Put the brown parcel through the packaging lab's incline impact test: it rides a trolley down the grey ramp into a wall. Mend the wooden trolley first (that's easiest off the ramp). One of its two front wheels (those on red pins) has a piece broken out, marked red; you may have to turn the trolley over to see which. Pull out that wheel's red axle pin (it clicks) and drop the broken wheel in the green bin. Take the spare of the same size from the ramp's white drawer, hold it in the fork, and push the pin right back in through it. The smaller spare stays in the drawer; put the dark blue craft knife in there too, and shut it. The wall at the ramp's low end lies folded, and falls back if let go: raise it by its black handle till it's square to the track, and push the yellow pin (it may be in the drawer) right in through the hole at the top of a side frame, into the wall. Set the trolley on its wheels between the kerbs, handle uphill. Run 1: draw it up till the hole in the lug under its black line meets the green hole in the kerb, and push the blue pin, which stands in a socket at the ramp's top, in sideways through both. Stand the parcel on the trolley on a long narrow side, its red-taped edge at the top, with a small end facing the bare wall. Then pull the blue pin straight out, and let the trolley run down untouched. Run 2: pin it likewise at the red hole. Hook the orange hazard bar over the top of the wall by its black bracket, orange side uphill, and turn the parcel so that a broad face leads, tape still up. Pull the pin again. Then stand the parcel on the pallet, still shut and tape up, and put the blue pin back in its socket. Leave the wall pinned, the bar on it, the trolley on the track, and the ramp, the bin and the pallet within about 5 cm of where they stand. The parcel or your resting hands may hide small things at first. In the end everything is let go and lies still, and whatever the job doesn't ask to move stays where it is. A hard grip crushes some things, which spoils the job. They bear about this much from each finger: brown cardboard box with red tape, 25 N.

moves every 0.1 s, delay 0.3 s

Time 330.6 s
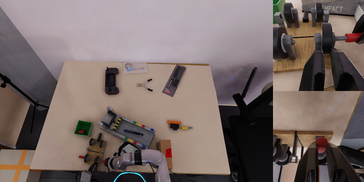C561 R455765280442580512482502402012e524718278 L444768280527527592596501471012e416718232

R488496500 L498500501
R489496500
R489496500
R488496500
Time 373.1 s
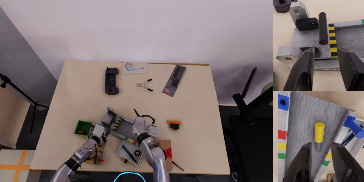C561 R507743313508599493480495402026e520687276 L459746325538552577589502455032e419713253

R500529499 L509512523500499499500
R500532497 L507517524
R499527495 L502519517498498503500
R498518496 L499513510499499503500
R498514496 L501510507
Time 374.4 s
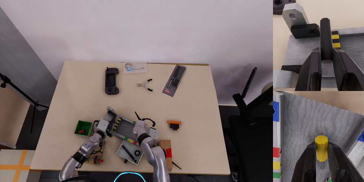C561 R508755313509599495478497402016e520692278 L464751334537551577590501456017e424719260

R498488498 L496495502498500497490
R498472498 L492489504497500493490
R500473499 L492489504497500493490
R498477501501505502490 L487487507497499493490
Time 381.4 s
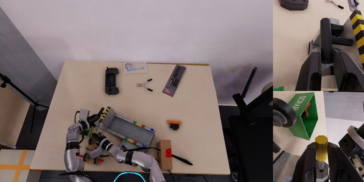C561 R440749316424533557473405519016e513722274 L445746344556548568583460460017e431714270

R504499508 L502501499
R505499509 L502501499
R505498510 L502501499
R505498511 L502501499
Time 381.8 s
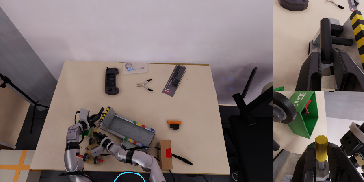C561 R440749318424533556473406519016e513722274 L445746344556548568583460460017e431714270

R505499511 L502501500
R506499512 L502501500
R506499511 L502501499
R506500511 L502501499
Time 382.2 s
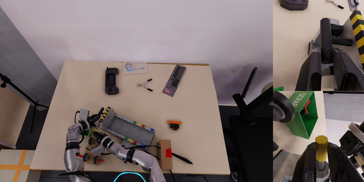C561 R441749319423532555473405519016e514721275 L445746344556548568583460460017e431714270

R506500511 L502501500
R506499511 L502501500
R506499510 L502501499
R505499509 L502501499
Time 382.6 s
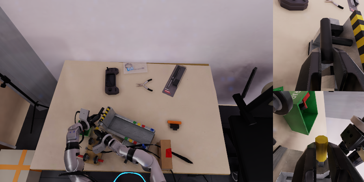C561 R442749321423532555474405519016e514721275 L445746344556548568583460460017e431714270

R505499509 L502501500
R505499510
R505500510
R505500510
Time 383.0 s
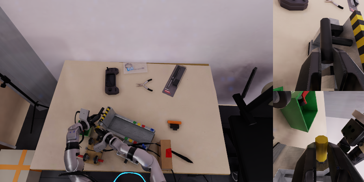C561 R443749323423532555474405519016e514721275 L446746344556548568583460460017e431714270

R504500507 L501501500
R505499507 L501501500
R500500500500500500490 L500500500
hold
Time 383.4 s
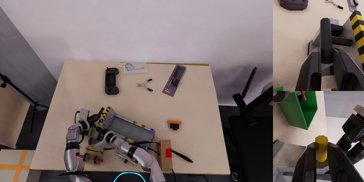C561 R443749325422532554474405519016e513721275 L446746344556548568582459460017e431714270

hold
hold
R501500502500501500516 L500500500500500500517
R501500502500501500516 L500500500500500500517
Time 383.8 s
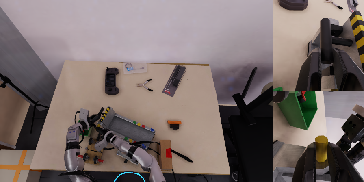C561 R443749325422532554474405519016e513721275 L446746344556548567582459460017e431714270

R501500501500500499513 L500499500500500500514
L497498500
L497498500
L498498500
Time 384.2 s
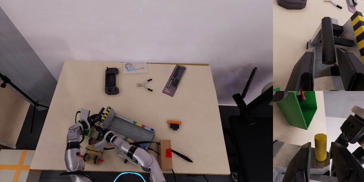C561 R444749325422532554474405519029e513721275 L446746344557548567582458460031e431714271

hold
R512494494 L491493490
R524489486 L483487481
R521489483 L486486482
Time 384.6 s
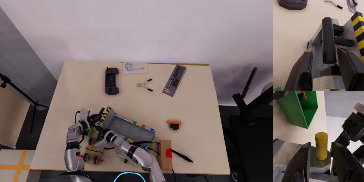C561 R444749326423533555473406519030e515720275 L446746343557548567582459460032e431714270

R516486480498498501500 L495487487501503502468
R519479486497498501500 L497488489501505504468
R525475491497500501500 L494489488500504506481
R523472491496499501500 L495493489499505509500
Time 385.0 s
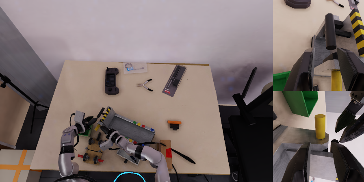C561 R452746324424534556472406519030e525718278 L440743338555549567583461460026e426712265

R524471492495498501500 L496494491499507511500
R528470495495499500500 L496494492499508512500
R530475495495498500500 L497496489498507511500
R532480493494498500500 L498498486497506510500
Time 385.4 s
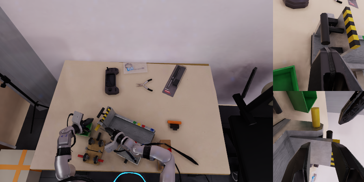C561 R461740321425537554471407523030e536714279 L439738335555553564583468455000e424709263

R534483494494498501500 L501498486497507509500
R534486494494498501500 L506499483498507506500
R535490493494497500500 L508501480497507504500
R536492494494498500500e529499482 L510501477497507502500
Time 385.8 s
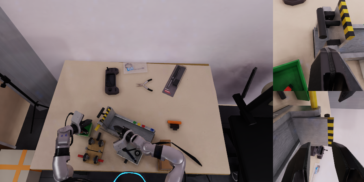C561 R475733321427543553469410530030e547708277 L438736332553561559583478448000e423705261

R522493495496498501500e519502487 L511498486499505499500
R521497496496498501500 L513500482498504497500
R527502497496498500500 L518502476497504495500
R536507498495499500500 L520502470497505495500
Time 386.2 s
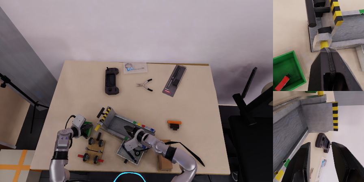C561 R488732319427548549468413538030e558706271 L439737325553566552580482442000e421703257

R533513499496499500500 L525501470497506493500
R531517498496499500500 L527500470498506492500
R532521499496499500500 L527501468497506491500
R522514500 L520498480499504493500
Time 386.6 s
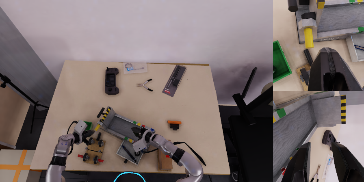C561 R498734318427552545466416542030e564706266 L443739315557568546576477440000e418701251

R510506500 L520499480498504493500
R503500501 L520504474497504494500
L522506466495504493500
R502499501 L525507467496504492500
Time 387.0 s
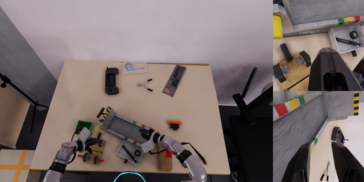C561 R507740317427554542467418547030e567707262 L451740305565565539570469436000e418695244

R502499501 L526509468495504492500
L523511470495503493500
L523517474496502495500
L523523478497500497500
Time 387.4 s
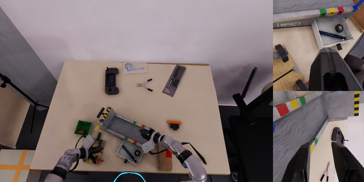C561 R508741317426554541466418546030e567707262 L458742293571563532564461433000e419690240

L519523483
L517528489499498502500
L516533494501496504500
L517535495501496504500
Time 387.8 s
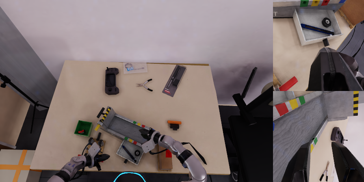C561 R508740317426553542467418546030e567707262 L467747284575560527560455433000e420689240

L509524496500497503500
L507521497500498503500
L505520498500497504500
L507522497500498503500
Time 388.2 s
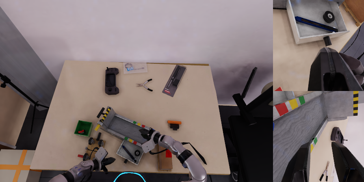C561 R508740317426553542467418546030e567707262 L473757282573561531563458435000e417697243

L504519497499498504500
L504516496499498503500
L502514496499498503500
L502512496
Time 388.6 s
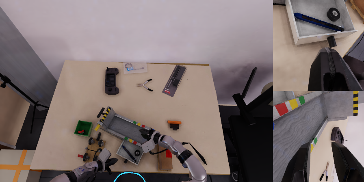C561 R508740317426553542467418546030e567707262 L476762283570562534566461435000e417703244

L503512496
L502512497498499501500
L502512496498498502500
L501509496
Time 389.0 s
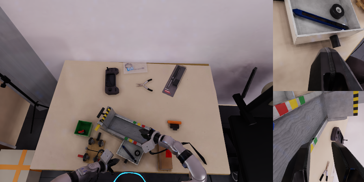C561 R508740317426553542467418546030e567707262 L477765283568564536567463436000e416707245

L500506495
L500504495
L501503495
L501503495
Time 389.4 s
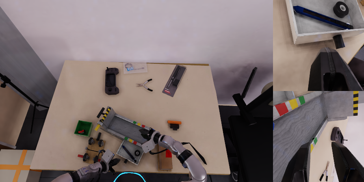C561 R508740317426553542467418546030e567707262 L478768283567565537569464437000e417710246

L501503495
L501502496
L500502498
L500501498
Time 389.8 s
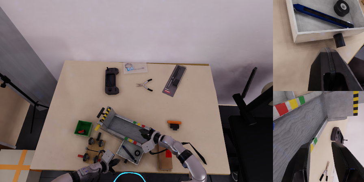C561 R508740317426553542467418546030e567707262 L477768283566565536569464438000e417710246

hold
hold
hold
hold
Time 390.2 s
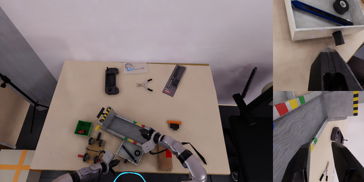C561 R508740317426553542467418546030e567707262 L478769282567566536569464438000e417711246

L504501508
L507503515
L510504524
L509503529
L511502533
L511501535
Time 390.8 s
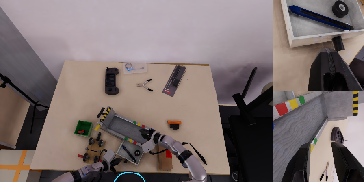C561 R508740317426553542467418546030e567707262 L480769285568565535568464437000e417713248

L508500530
L506499525
L505498523
L506496522
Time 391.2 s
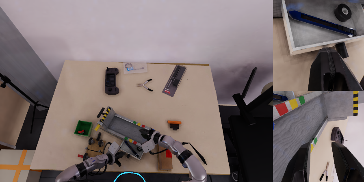C561 R508740317426553542467418546030e567707262 L485770294567565534568463436000e421719255

L505496519
L504496516
L503495513
L503494513
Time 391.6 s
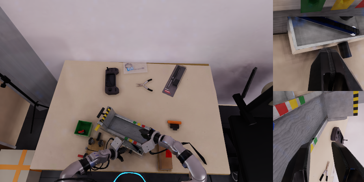C561 R508740317426553542467418546030e567707262 L488771300566567534569464437000e424722259

L503494513
L505494514
L504494513
L503494511
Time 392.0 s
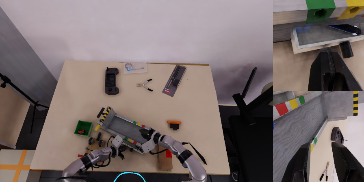C561 R508740317426553542467418546030e567707262 L488772302566567534569464437000e426723261

L502494508
L502494507
L502494506
L502494506
